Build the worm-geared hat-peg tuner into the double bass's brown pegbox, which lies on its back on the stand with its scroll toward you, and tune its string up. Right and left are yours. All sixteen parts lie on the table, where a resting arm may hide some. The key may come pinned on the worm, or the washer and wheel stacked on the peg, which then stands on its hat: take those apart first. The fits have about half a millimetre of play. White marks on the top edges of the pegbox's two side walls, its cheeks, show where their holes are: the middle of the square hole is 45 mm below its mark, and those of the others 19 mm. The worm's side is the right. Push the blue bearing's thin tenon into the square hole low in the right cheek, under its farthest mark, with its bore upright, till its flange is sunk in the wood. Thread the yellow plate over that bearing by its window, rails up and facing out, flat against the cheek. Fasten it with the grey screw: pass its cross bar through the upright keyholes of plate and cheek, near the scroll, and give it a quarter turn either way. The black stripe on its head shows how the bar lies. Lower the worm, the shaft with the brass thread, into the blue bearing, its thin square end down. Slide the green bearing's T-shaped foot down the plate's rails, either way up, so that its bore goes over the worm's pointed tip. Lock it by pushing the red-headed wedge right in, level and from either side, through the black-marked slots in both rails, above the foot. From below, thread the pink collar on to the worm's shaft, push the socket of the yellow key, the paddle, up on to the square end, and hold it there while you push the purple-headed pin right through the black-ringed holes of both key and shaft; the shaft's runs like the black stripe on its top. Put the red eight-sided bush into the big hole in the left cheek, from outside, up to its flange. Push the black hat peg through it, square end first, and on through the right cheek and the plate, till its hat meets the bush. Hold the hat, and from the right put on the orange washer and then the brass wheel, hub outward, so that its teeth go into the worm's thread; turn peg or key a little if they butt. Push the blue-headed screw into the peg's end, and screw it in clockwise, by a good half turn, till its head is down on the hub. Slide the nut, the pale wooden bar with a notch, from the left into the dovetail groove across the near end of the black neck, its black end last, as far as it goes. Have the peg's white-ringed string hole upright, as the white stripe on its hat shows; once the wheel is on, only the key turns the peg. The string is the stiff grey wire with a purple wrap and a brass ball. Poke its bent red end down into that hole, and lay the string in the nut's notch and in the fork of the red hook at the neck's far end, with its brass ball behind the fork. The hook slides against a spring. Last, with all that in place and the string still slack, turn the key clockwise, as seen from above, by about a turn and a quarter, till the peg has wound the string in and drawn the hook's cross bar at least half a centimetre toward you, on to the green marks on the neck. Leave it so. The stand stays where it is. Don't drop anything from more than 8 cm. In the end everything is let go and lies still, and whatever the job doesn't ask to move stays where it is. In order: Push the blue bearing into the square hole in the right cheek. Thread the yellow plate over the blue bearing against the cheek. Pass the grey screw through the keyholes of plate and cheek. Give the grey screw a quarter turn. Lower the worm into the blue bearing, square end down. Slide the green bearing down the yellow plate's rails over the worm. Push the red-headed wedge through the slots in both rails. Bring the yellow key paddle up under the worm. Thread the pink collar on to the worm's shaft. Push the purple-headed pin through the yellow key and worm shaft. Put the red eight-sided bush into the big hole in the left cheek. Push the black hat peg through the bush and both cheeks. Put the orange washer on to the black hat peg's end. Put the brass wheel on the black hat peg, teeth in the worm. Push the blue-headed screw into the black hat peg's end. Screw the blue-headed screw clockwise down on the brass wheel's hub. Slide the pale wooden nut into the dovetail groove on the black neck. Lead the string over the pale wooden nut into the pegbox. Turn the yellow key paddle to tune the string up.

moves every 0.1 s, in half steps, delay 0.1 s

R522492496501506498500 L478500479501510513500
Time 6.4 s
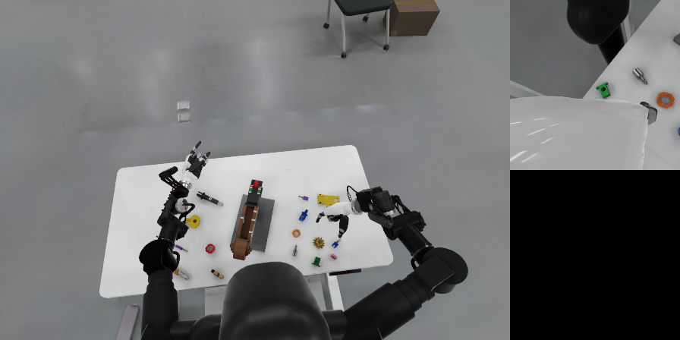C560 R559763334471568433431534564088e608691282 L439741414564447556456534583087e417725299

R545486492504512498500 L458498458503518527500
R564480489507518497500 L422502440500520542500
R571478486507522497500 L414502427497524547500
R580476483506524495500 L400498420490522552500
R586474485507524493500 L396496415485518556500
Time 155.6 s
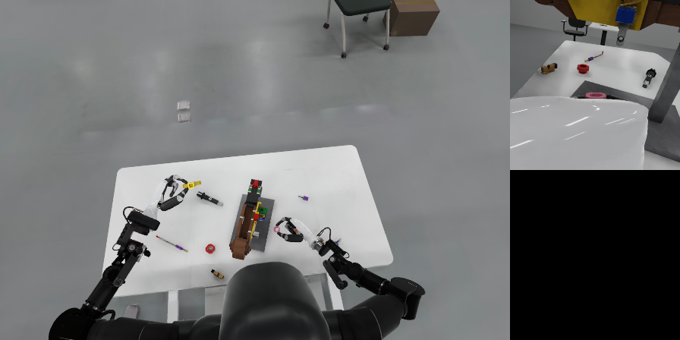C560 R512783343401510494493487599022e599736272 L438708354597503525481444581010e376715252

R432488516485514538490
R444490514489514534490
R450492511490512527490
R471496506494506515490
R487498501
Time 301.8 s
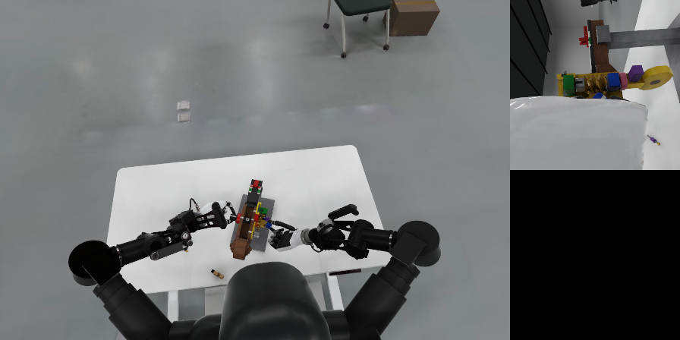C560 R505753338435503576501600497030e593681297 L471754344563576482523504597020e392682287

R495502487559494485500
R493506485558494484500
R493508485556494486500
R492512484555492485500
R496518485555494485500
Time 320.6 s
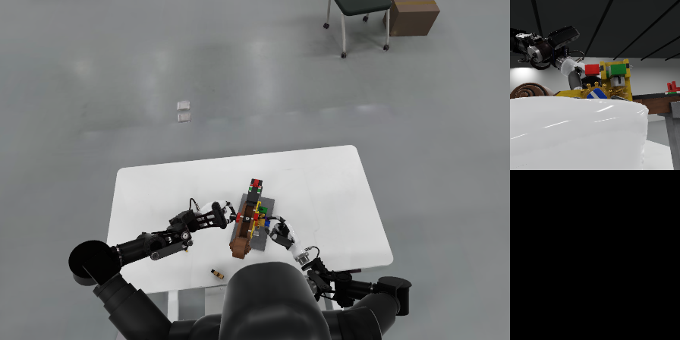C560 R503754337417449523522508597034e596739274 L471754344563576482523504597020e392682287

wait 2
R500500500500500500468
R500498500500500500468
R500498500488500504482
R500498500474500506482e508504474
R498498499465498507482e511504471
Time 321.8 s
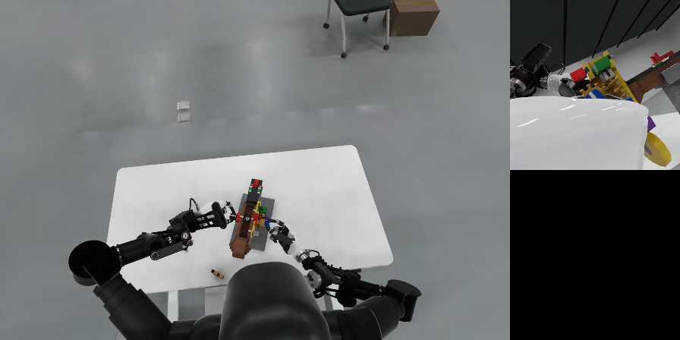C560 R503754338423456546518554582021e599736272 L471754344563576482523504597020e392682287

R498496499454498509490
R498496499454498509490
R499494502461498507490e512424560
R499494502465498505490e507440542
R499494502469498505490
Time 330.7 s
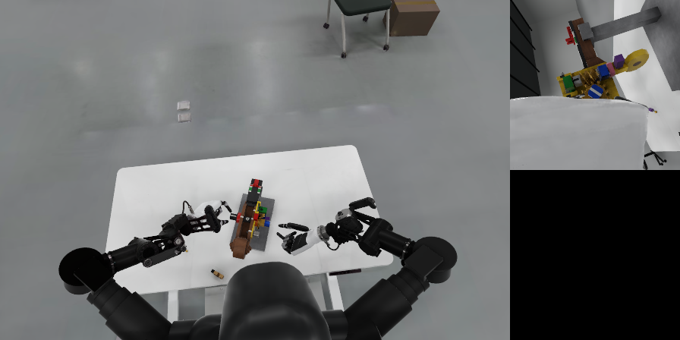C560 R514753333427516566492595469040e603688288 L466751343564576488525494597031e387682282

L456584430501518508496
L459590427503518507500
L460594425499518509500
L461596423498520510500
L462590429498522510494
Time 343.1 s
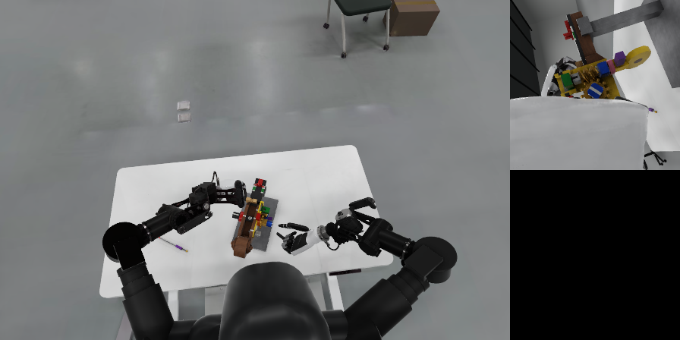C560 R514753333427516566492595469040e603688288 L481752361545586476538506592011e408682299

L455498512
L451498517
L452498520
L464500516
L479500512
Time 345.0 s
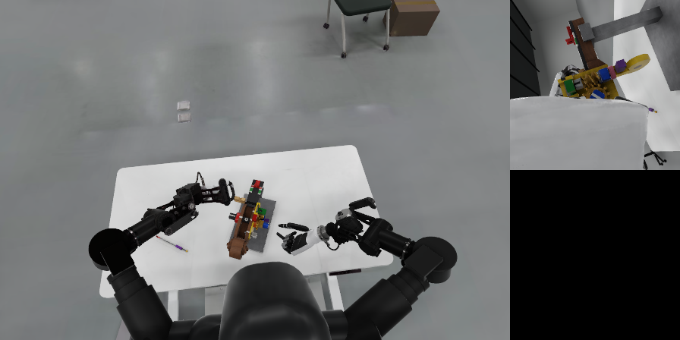C560 R514753333427516566492595469040e603688288 L470751363550584479531505595011e401682295

hold
L509500494
L519500491
L523498492
L523498492
L516500494
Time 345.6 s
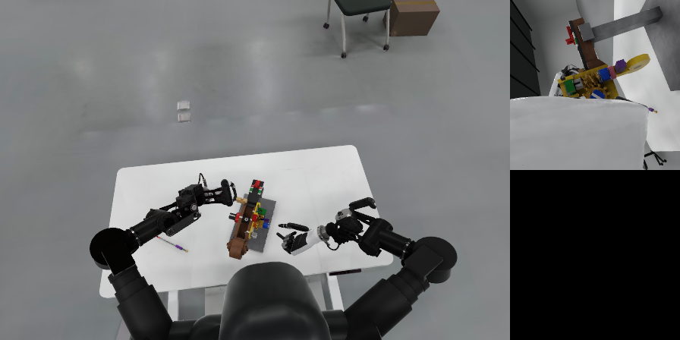C560 R514753333427516566492595469041e603688288 L472752362551584479530506595011e402682296

L509500494
L505498496
L505498496
L505498496
L505498496
L504500498
L504500498
L504500498
L504500498
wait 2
L510500497
L516500494
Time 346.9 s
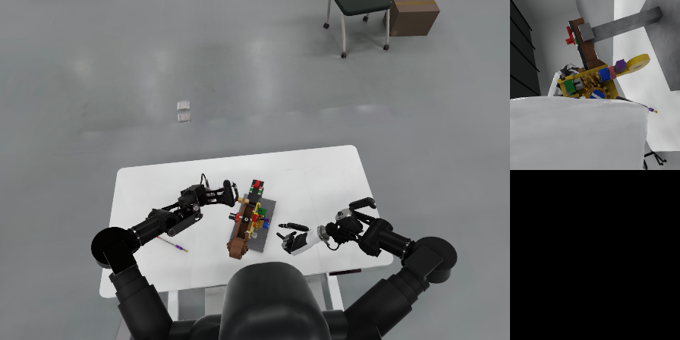C560 R514753333427516566492595469041e603688288 L473751362550584479530506595011e402682296

L513500495
L505500496
hold
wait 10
L511500495
L517500493
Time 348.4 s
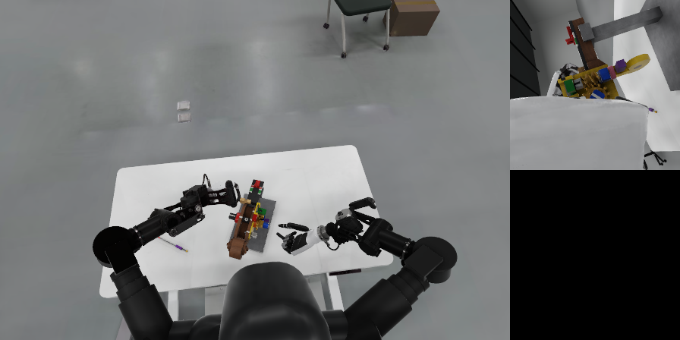C560 R514753333427516566492595469041e603688288 L475751361550584479530506595011e403682297

L516500494
L511500495
L508500496
L508500496
L508500496
L508500496
L508500496
L505500496
L505500496
L505500496
L505500496
L505500496
L505500496
L504500498
L501500498
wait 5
L501500498500502500519
L501500498500502500519
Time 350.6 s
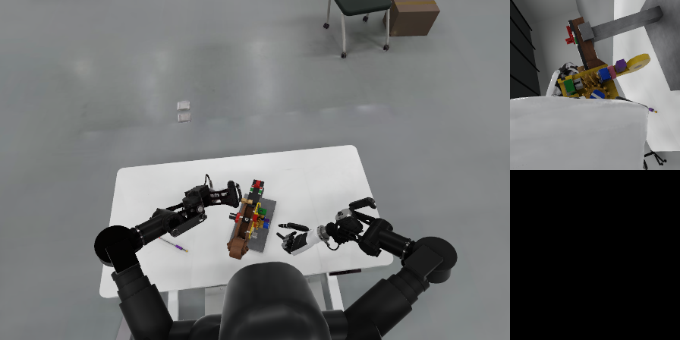C560 R514753333427516566492595469041e603688288 L477751361550584479530506595011e404682297

L501500498500502500512
L494500505
L494500505
L497500505
L498500503
hold
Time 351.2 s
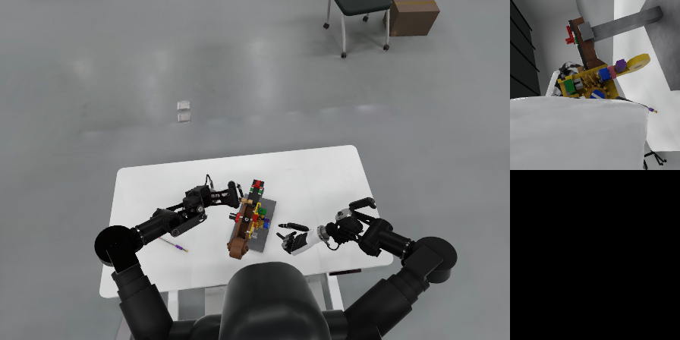C560 R514753333427516566492595469041e603688288 L477751360550584478532506595021e404682297

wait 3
L487502505
L474506509
L469510510
L473516508
L485510504498500499477
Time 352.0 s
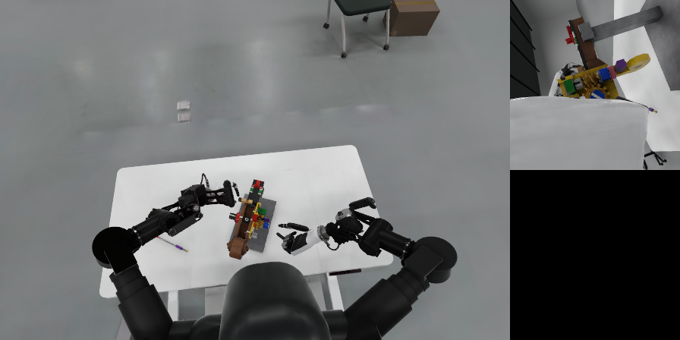C560 R514753333427516566492595469041e603688288 L473753362550584479532506595021e402683296

L496504499498500499477
hold
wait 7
L506500499
L510500497
L513500495
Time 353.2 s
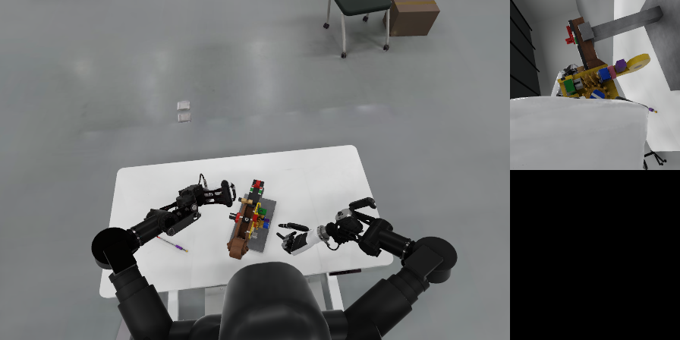C560 R514753333427516566492595469041e603688288 L472753362550584478532506595000e402683296

L513502495
L512502496
L514500498
L514500498
L514498498
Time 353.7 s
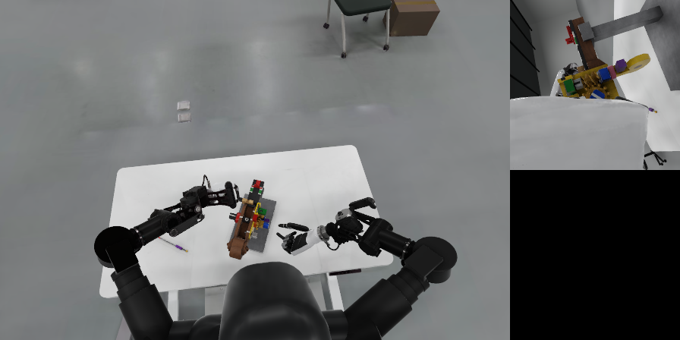C560 R514753333427516566492595469041e603688288 L475754361551583478532506595000e403683297

L507500497
hold
hold
hold
hold
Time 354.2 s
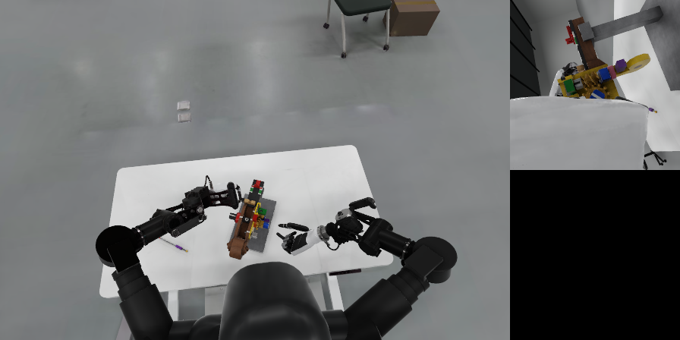C560 R514753333427516566492595469041e603688288 L477754360551583478532506595000e404683298

hold
hold
L506500499
L508500499
L512498496
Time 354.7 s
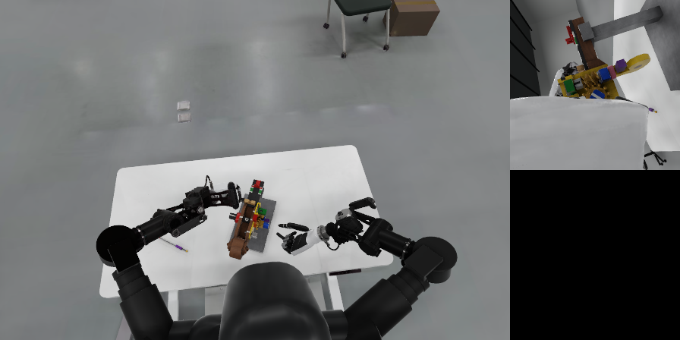C560 R514753333427516566492595469041e603688288 L477754361550584478531506595000e404683298

L512498496
L507500497
L503500500
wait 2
L472492502
L441484507503500500500
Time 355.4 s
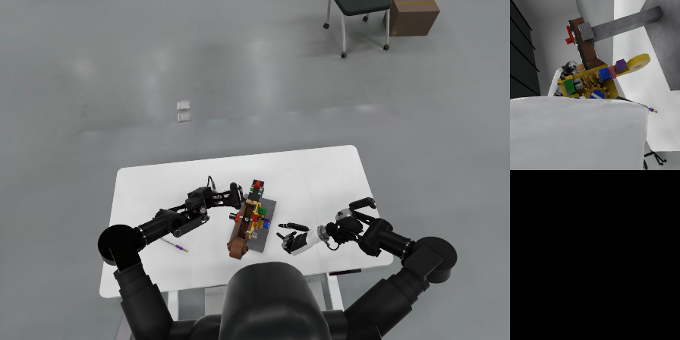C560 R514753333427516566492595469041e603688288 L478754360550584478532506595000e404684297

L413512492510496497514
L401546470512494494507
L393572454509494494505
L390576452511494498505
L389578449508496503508
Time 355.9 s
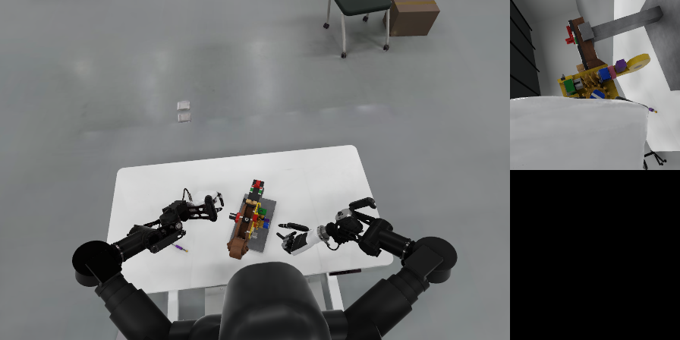C560 R514753333427516566492595469041e603688288 L456761355552584488530495595006e390686286

L390578447505498506508
L391576450506500509510
L392578448504502512508
L393576451501506516511
L395572451498510516509
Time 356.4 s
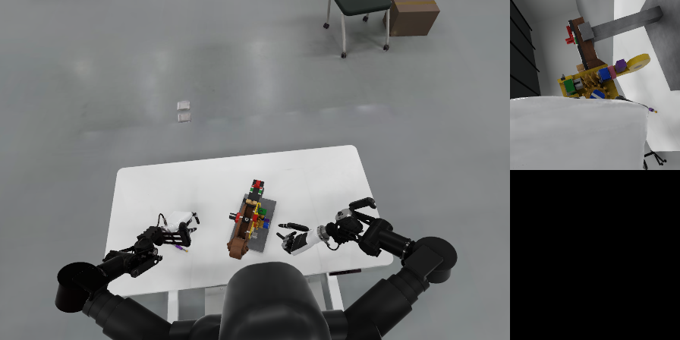C560 R514753333427516566492595469041e603688288 L429781343545589493532491594018e381692274

L406564456497510515507
L416560460495510514505
L431550466495512511500
L440544470495510511500
L470524484495506507500
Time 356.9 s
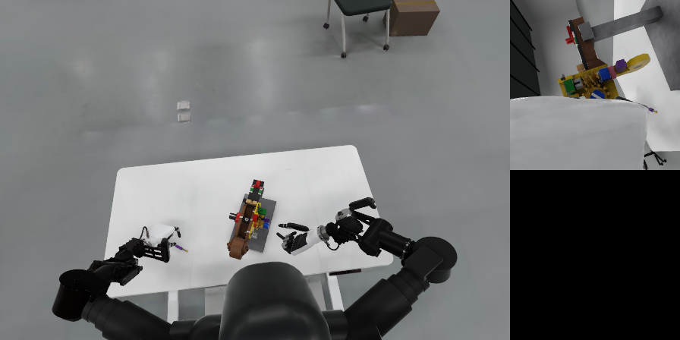C560 R514753333427516566492595469041e603688288 L408795334533594487542498591025e379695272

L491508491
L502502497
hold
hold
hold
hold
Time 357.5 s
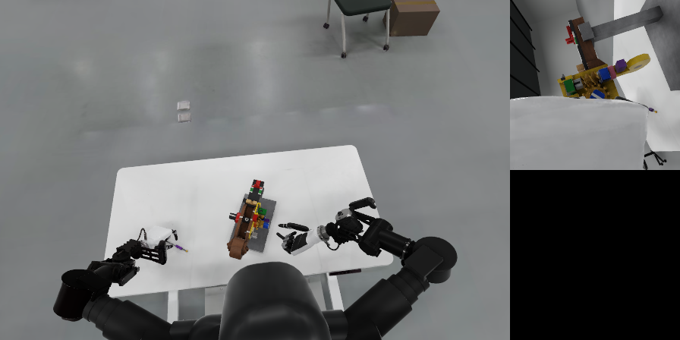C560 R514753333427516566492595469041e603688288 L406797332531594485544500590025e379697272

hold
L502514497
L505530496
L506536495
L505534496
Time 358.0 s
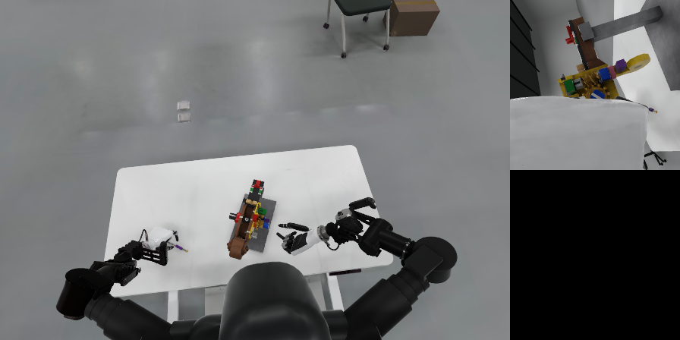C560 R514753333427516566492595469041e603688288 L406800332530594485544500590025e379698273

L507526497
L507522497
L503512500
hold
L500500500501500498473
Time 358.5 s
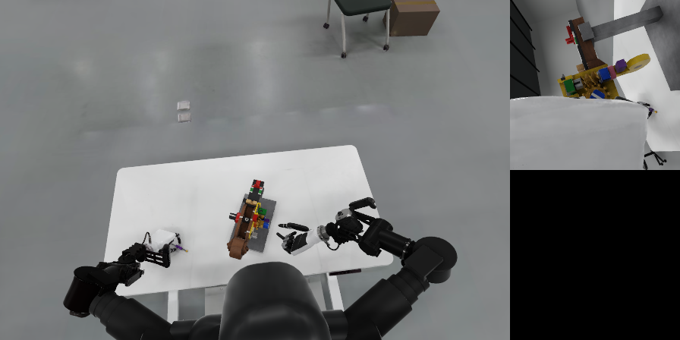C560 R514753333427516566492595469041e603688288 L407806331530594484544501590025e381703275

L500500500501500498473
L500500500500498500495
L500500500500500500495
L499500502500500500495
hold
